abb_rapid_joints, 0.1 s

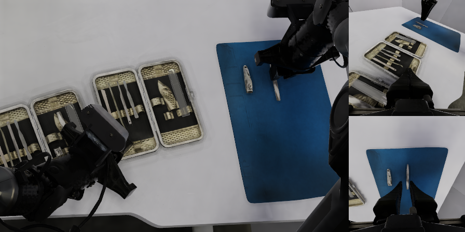R joints -19 118 -78 -2 54 -21, 375 -416 43, 0 -1 -100, 9 -100 1, 19. L joints -66 125 -57 -24 -27 9, 243 -134 18, 46 -64 -61, -76 -64 11, 0. Camera 2 -13 851, 32 -23 -92, -6 -97 22
T_ROB_R: MoveAbsJ [-19.4,118.0,-78.3,-1.9,54.3,-20.7], vmax, fine, tool0;
T_ROB_R: g_MoveTo 18.8;
T_ROB_L: MoveAbsJ [-65.5,124.6,-57.4,-23.9,-27.5,8.8], vmax, fine, tool0;
T_ROB_L: g_MoveTo 0.0;

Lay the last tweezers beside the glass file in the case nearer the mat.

T_ROB_R: MoveAbsJ [-20.4,118.4,-79.0,-1.2,53.8,-21.9], vmax, fine, tool0;
T_ROB_R: g_MoveTo 19.2;
T_ROB_L: MoveAbsJ [-65.4,124.8,-57.2,-24.7,-26.4,8.9], vmax, fine, tool0;
